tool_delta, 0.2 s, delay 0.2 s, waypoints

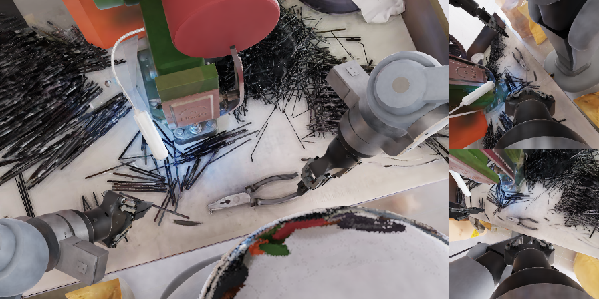R 141 830 158, -28 93 -25, 83 36 42, 30. L -134 865 137, 46 81 36, -23 50 -83, 3. Camera 943, 0 96 27, 100 0 0

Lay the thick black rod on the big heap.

R502516494498502504500 L449495484495495488497
